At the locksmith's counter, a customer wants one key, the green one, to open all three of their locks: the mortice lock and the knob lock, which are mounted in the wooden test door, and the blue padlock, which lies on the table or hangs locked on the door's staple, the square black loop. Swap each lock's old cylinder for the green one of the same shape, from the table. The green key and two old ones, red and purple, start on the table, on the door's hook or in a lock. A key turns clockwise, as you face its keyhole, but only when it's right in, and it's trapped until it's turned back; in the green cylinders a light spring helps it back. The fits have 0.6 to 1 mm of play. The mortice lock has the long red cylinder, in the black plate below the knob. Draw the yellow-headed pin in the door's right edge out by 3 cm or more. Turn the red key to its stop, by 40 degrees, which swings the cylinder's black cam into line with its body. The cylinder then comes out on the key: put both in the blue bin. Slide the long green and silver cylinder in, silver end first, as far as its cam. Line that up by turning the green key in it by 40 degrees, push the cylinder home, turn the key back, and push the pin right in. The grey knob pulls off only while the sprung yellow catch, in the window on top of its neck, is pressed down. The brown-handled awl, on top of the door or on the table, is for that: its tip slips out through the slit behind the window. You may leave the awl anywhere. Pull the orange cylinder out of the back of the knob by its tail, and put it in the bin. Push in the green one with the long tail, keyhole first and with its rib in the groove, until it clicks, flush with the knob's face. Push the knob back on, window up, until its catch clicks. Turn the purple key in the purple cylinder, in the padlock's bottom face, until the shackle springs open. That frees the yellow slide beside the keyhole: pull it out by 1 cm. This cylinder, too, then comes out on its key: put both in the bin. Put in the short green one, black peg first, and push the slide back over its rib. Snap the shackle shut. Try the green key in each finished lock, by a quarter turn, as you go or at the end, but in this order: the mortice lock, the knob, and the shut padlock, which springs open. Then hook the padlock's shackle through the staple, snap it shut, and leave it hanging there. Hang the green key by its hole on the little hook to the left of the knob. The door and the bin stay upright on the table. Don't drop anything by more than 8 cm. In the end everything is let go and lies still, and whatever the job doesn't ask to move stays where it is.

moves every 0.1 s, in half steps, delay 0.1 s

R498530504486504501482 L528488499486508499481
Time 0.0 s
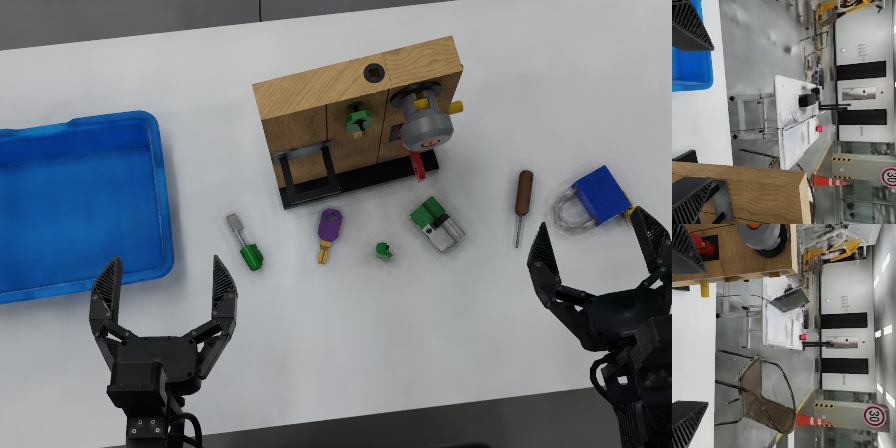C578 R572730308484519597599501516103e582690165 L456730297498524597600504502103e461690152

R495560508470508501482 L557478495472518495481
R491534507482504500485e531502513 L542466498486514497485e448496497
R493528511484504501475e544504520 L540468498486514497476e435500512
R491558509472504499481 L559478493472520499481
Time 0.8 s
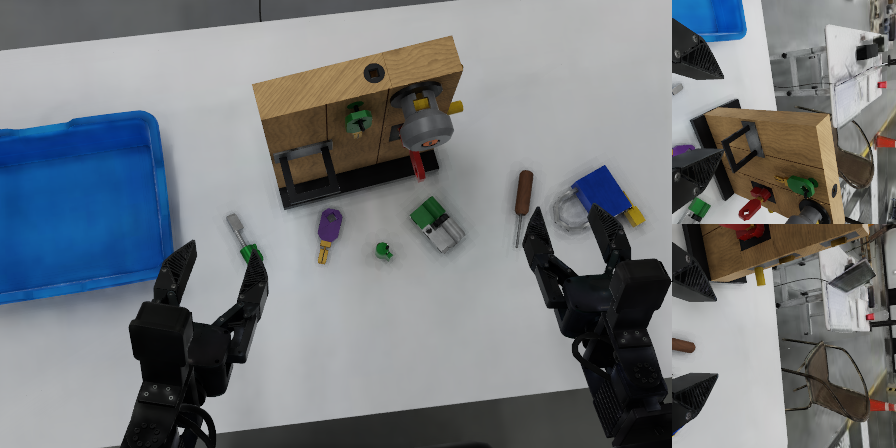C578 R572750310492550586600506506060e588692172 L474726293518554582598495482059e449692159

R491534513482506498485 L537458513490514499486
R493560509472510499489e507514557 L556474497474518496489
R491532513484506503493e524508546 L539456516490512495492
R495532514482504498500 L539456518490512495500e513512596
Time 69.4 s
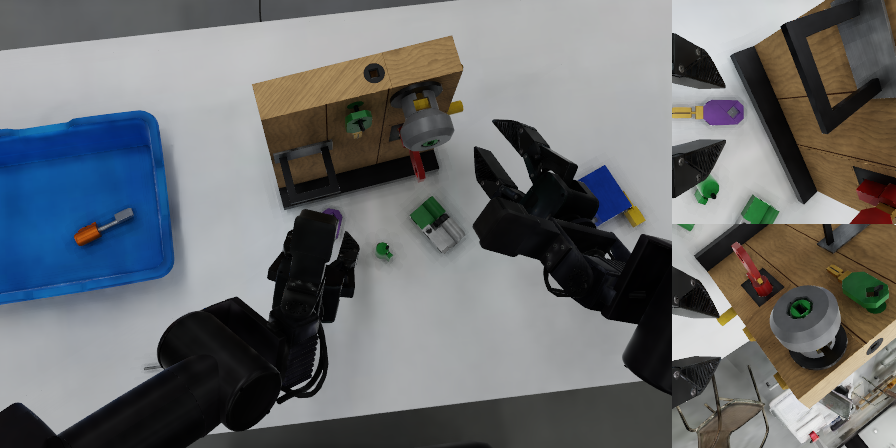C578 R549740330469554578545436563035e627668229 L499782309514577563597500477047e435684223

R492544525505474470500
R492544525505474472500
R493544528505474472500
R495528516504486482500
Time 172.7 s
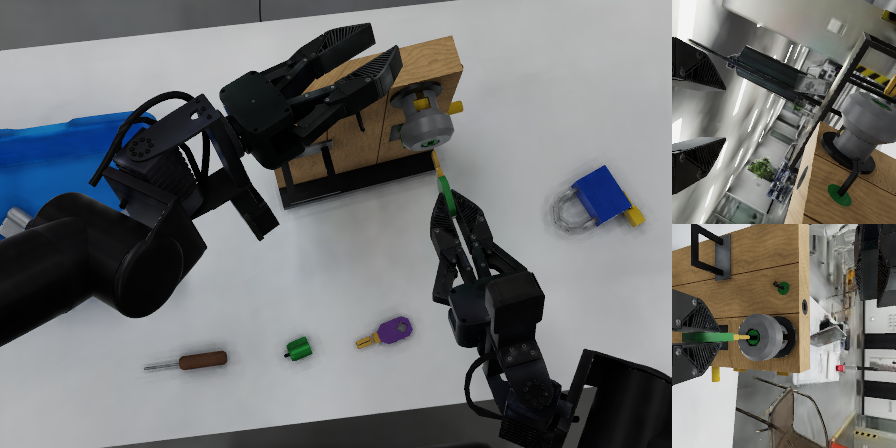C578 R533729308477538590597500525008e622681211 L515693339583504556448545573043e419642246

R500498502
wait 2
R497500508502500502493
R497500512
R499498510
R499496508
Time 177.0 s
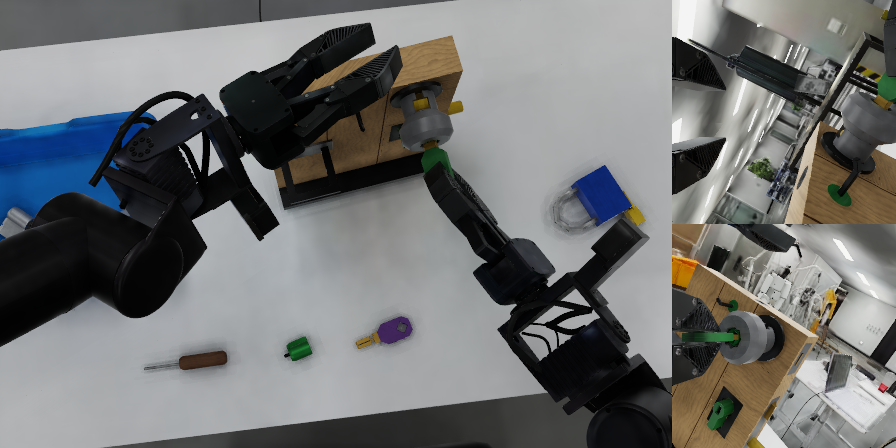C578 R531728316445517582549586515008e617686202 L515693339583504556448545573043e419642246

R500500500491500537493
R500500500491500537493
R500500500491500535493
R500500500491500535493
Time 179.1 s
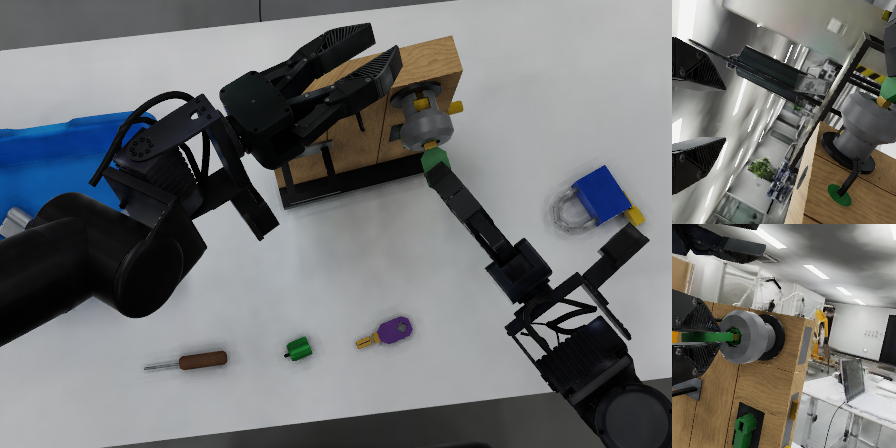C578 R530728316441507580523597509008e614688200 L515693339583504556448545573043e419642246

R500500500509500465493
R500500500509500467493e504498498
R500500500507500467493e504498498
R500500500507500467493
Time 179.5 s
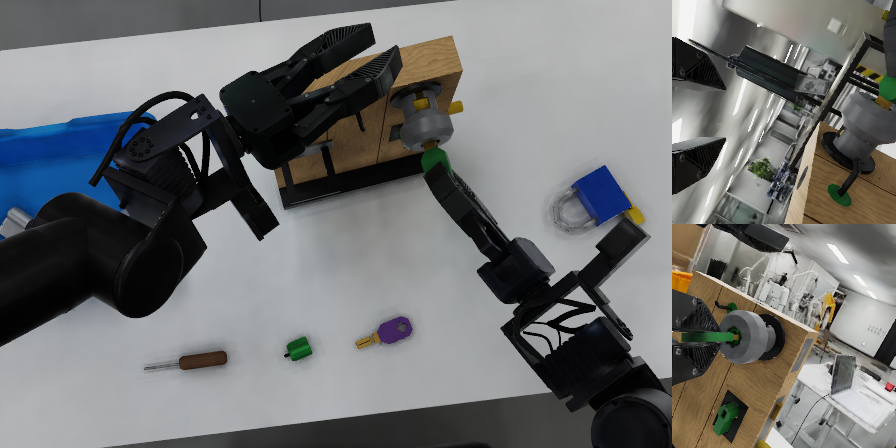C578 R531728316444517581547587514008e616686201 L515693339583504556448545573043e419642246

R500500500509500467493
R500500500509500467493
R498500500507500467493
R498500500507500465493
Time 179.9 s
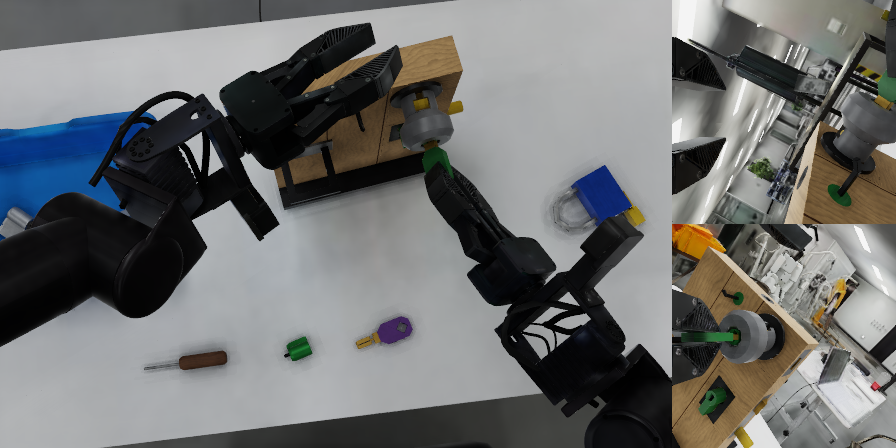C578 R531728316450525583568571519008e617686202 L515693339583504556448545573043e419642246

R498500500509498465493
R498500500509498467493
R498500500507498467493
R498500500507498467493
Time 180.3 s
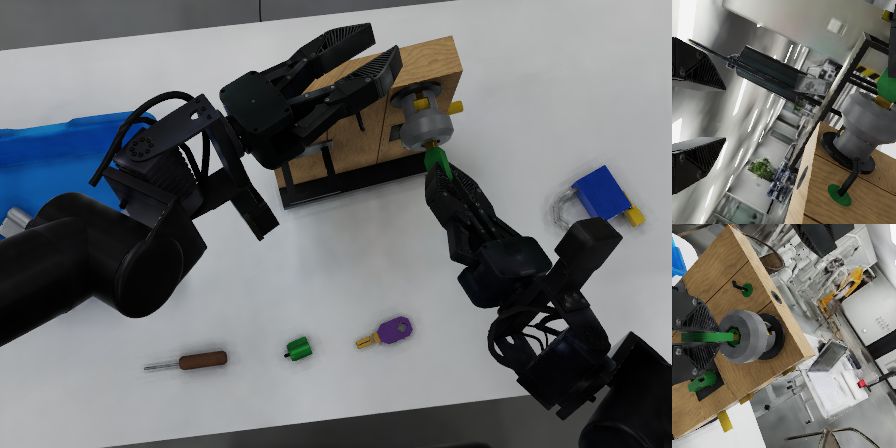C578 R531728316458532585584550522008e618684205 L515693339583504556448545573043e419642246

R498500500509498465493
R496500500509500465493
R496500498507500465493
R496500500507498467493
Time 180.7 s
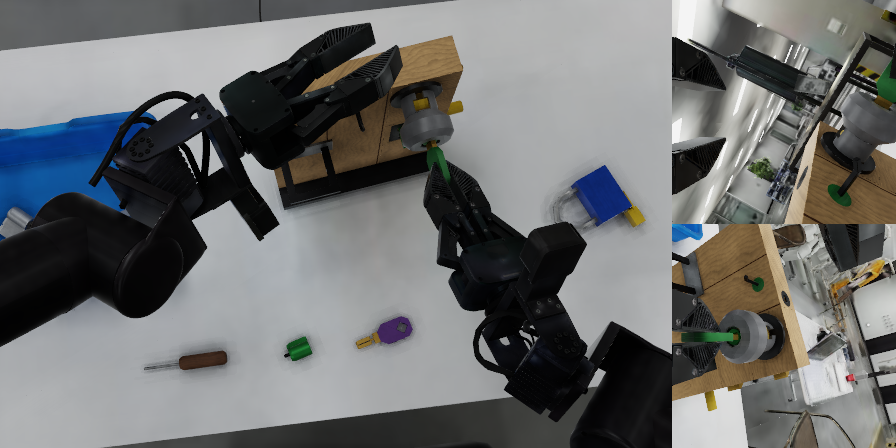C578 R531728316467537587594525524008e618684209 L515693339583504556448545573043e419642246

R496500500507498467493
R498500500507498465493
R498500500504498480521e491504505
R496500500503498494521e494506495
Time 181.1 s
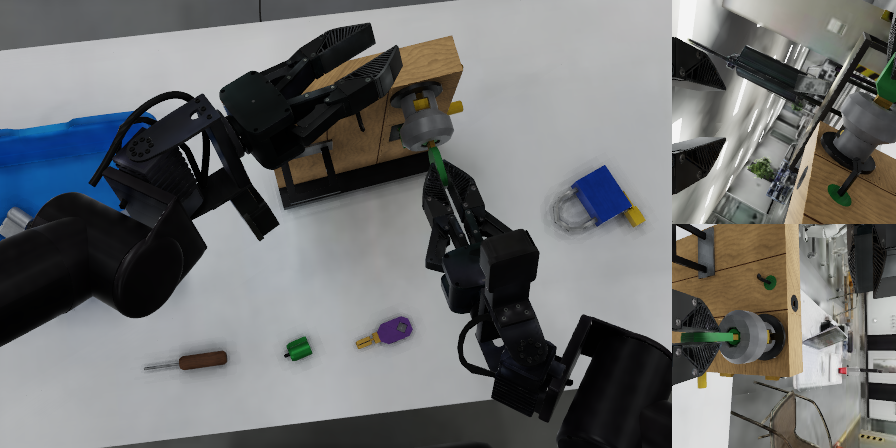C578 R531728316476539589597501526009e617684212 L515693339583504556448545573043e419642246

R498502498500500500518
R498504496498500500508
R498504496
R498502496
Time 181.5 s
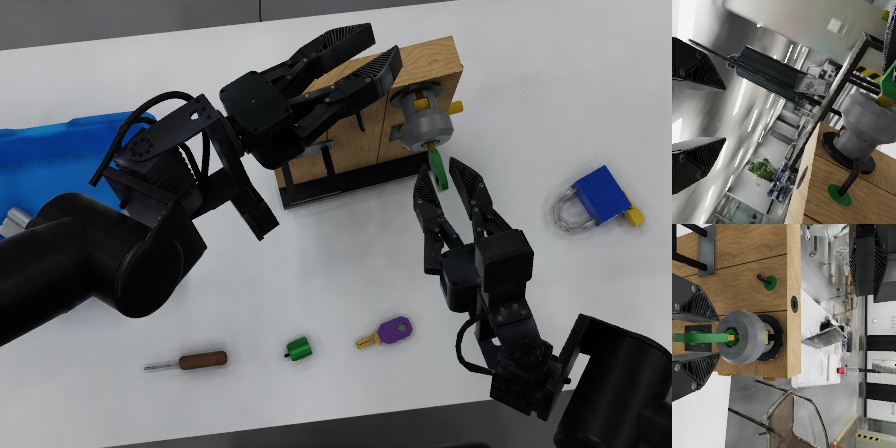C578 R531728317477539589597500525028e617684212 L515693339583504556448545573043e419642246

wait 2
R504492478
R510484459
R513482449
R513482447
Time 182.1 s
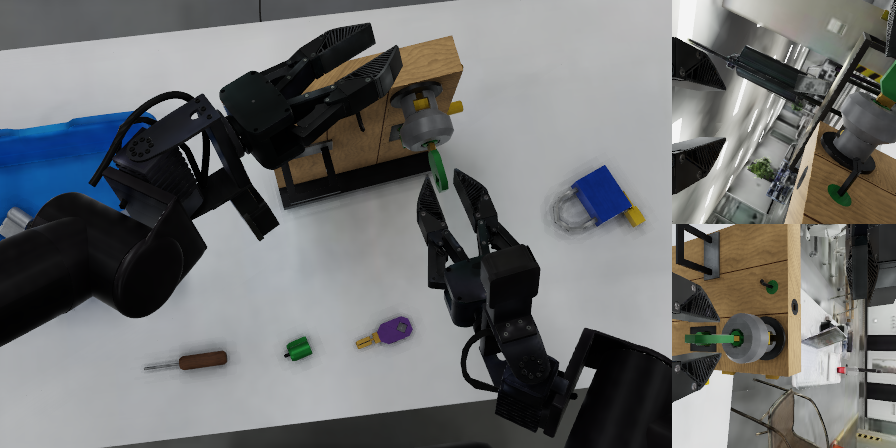C578 R532726311477539589597500525028e620682210 L515693339583504556448545573043e419643246

R526508474492498497510 L500522480494498495500
R542536500486496495510 L500544460487496489500
R557542517485496491507 L499562448483496486500
R541528514491498493500 L497544462489498493500
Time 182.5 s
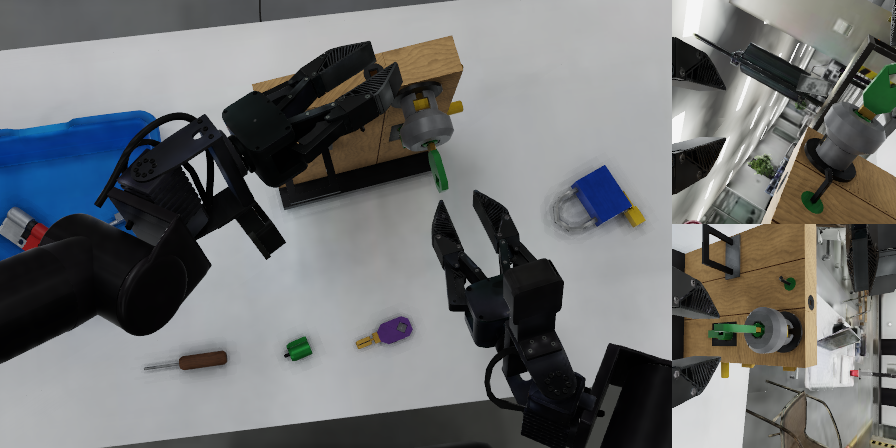C578 R538730307475546585596500528036e625678208 L515697334582503557450551570043e418645244

R539522516493498493510 L497544462489498493500
R543536514485496493510 L498548458487496489500
R556540521485496491508 L499562446483498486500
R538520520493498493500 L499542462489498491500
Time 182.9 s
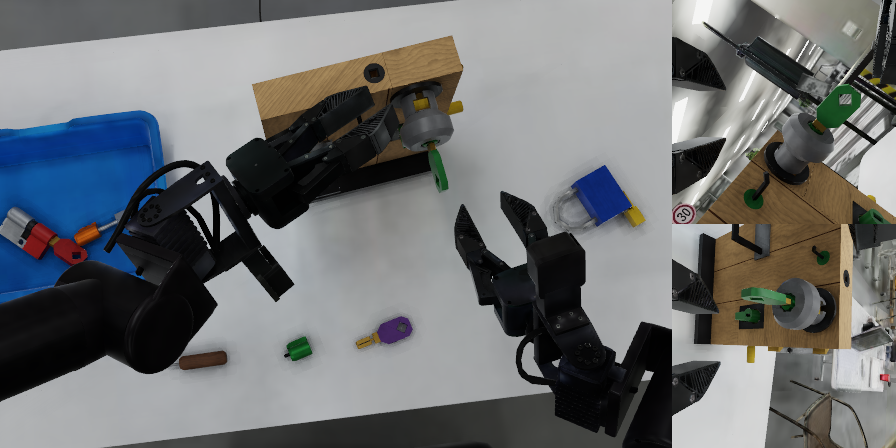C578 R546737308475556579595499531045e629674210 L515706326581502558452560564043e417651241

R539524518491498493511 L497542466489496491505
R545536516485496493510 L498548458487496489505
R560540524485496491508e507488511 L499560446483498486500
R539522518493498493500e502496504 L499542462489498491500
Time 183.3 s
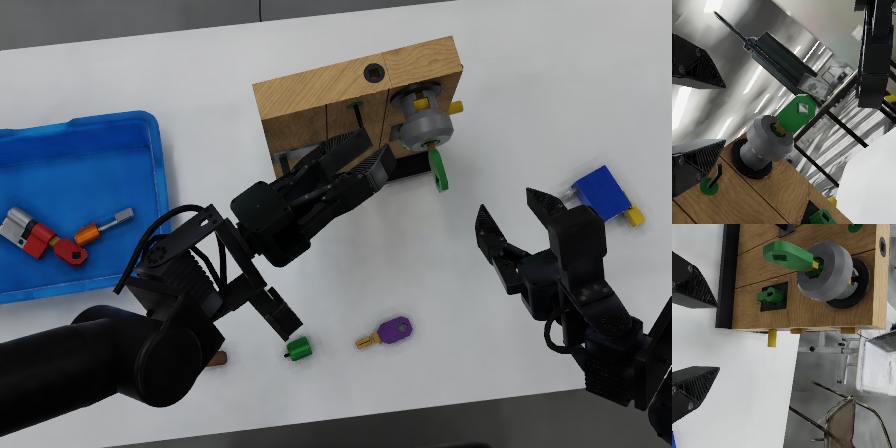C578 R554745311476564572594498534054e632671213 L515715318580501560456569558047e418658238

R539524516490500495511 L499540464489498491500
R543538512484496495510 L498546460487496489500
R558538523485496491508 L497560449485496489500e503546464
R540522520491498493500 L499542464491498491500e503534472
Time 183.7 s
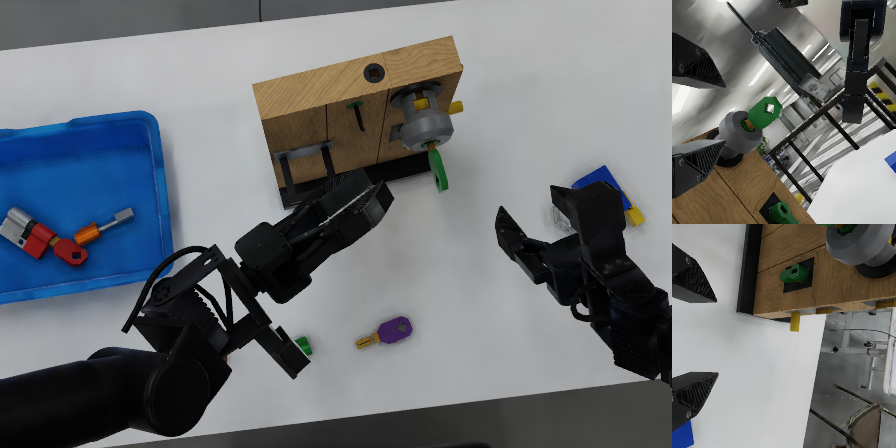C578 R562752313476572565593498537064e632669215 L515724310579500561461576551048e418664233

R539522518491498493500 L495542463489498491500
R545536514485496493500 L496548457487496489500
R555540519483498492500 L499558448485496487500
R535524517490498495500 L501542462489498491500
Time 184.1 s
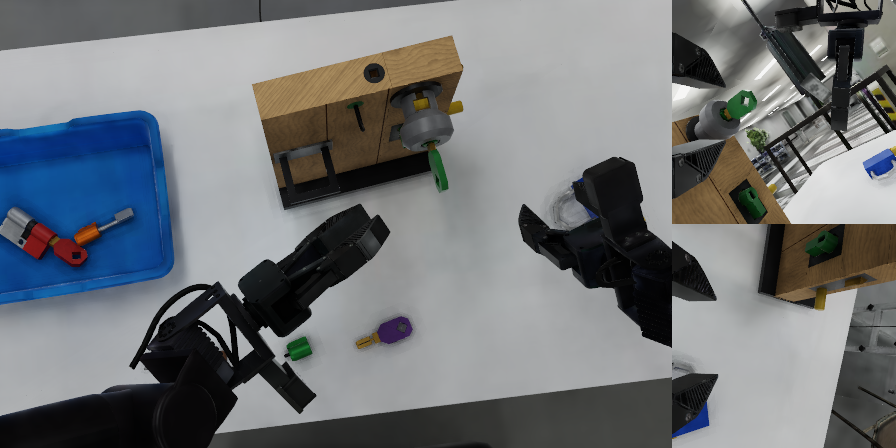C578 R571759315478580556592497540066e632668219 L514733302578498563466583544048e419670228

R533524517490498495500 L499542464491498491500
R543536514485496493500 L498546460489498487500
R554540521483496490500 L499560446485498487500
R534522519490498495500 L501540464489498491500
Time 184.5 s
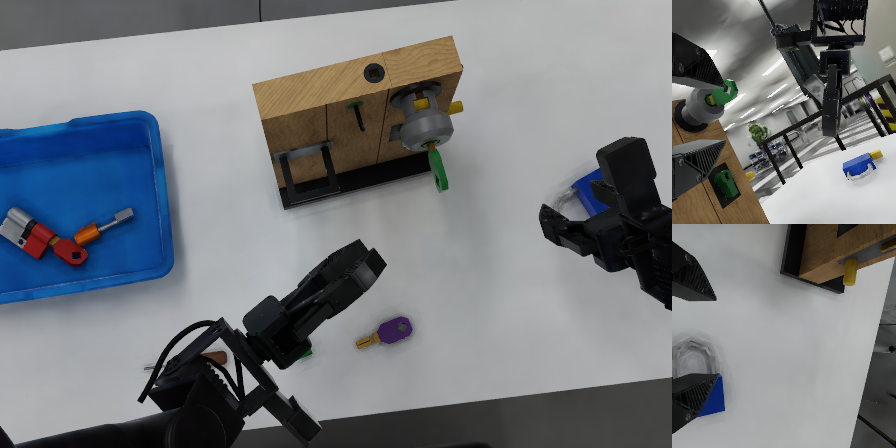C578 R579766317481586547591497542066e629668224 L514741294577496564473589537048e422676224

R534524519490498495500 L501542464489498491500
R543536516485494493500 L498546458489496489500
R549536518485496493500 L499554450487498489500
R534522519490498495500 L501540462489498491500
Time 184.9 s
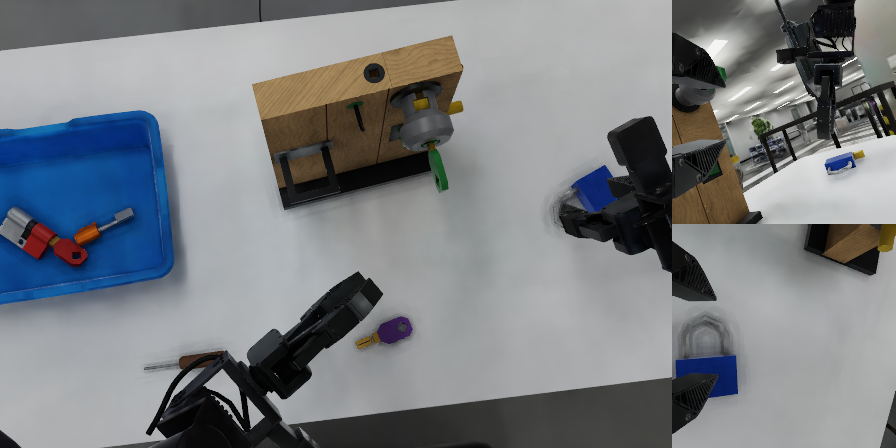C578 R587774319483591537589499545066e626669231 L513750286575496566479593530048e426681219

R531520515490498495500 L501520486494498497500
R527522511490498495500 L502506496
R525518512492498495500 L500500500
R519514510494498495500
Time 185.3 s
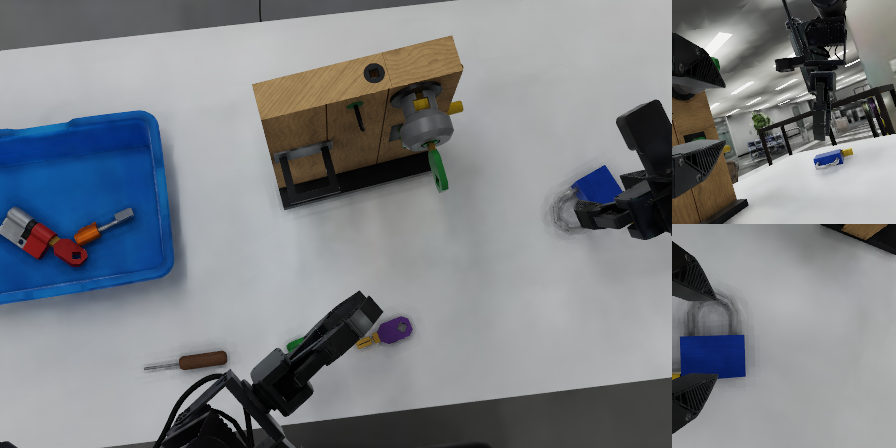C578 R594778321485594530588499547066e621669237 L513754283575496566481595526048e428684217

R517510510494498495500
R513508507
R513508509496500498500
R511508507
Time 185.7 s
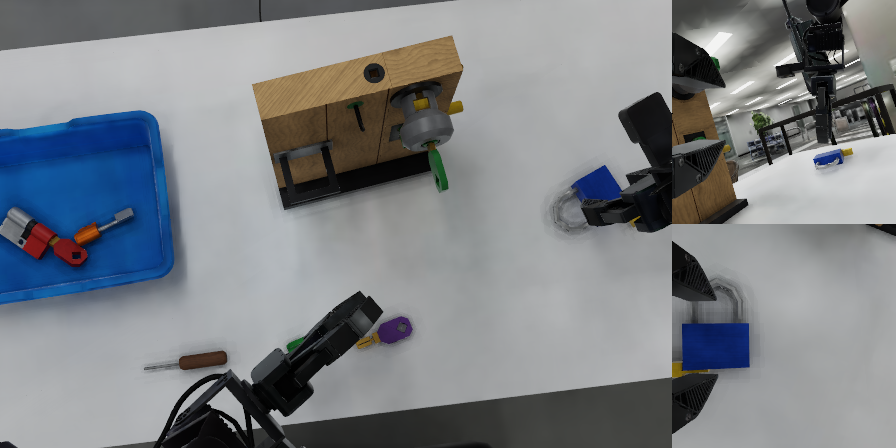C578 R597781322486596526588500548066e618669240 L514754283575496566481595526048e428684217

R509506507498498498500
R511506507496498498500
R507502507
R501498506
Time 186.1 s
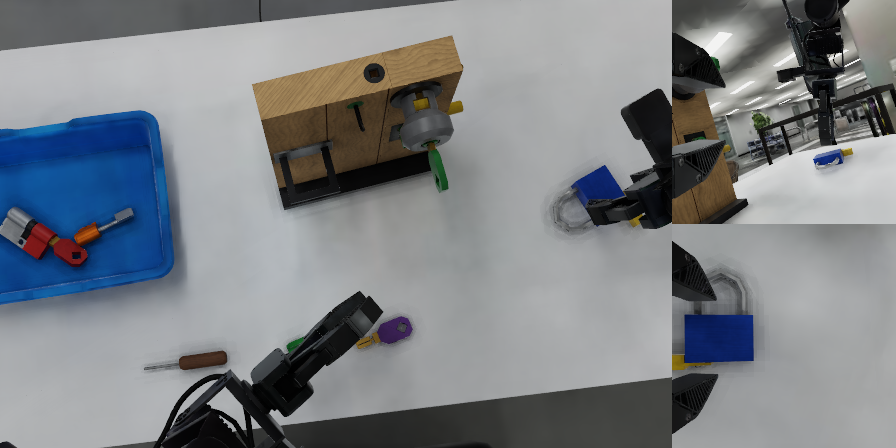C578 R599783322487597523587500549066e616669243 L513754283575496566481595526048e428684217

hold
hold
R497522508
R493546515
R487548513
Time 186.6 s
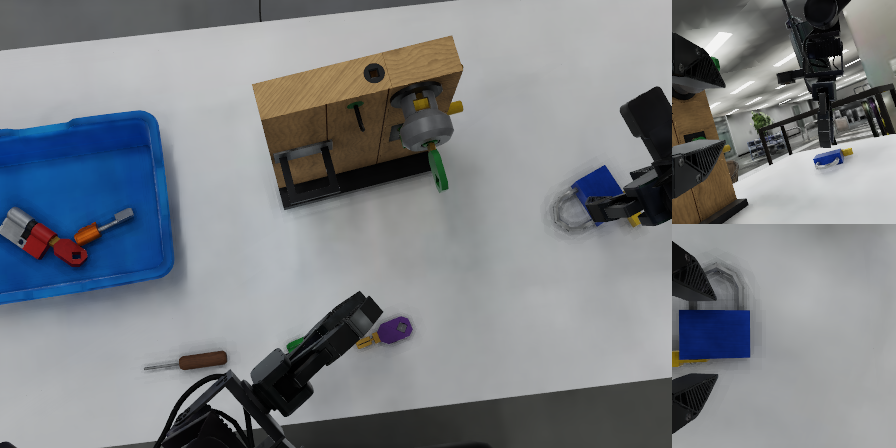C578 R599786324487597523587500549066e612670244 L513754283575496566481595526048e428684217

R491538513
R497528512
R497524510
R499512506
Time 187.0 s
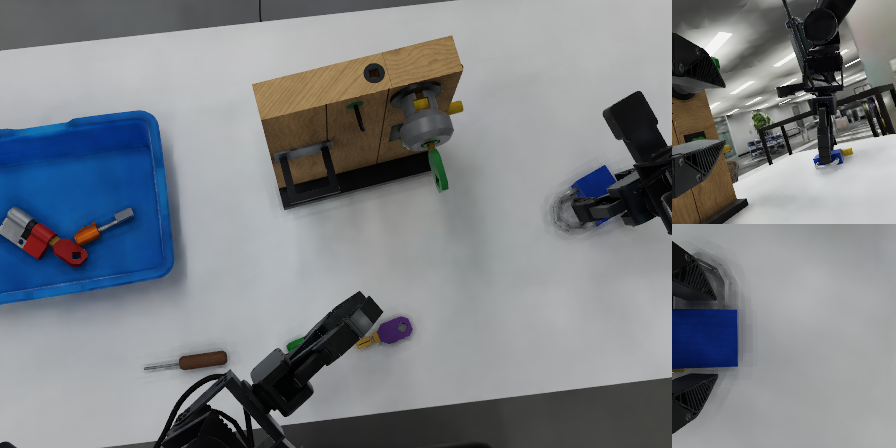C578 R597794325487597523587500549066e602673249 L513754283575496566481595526048e428684217

hold
R502498504500500500460
R502498504500500500460
R500498504502498500460
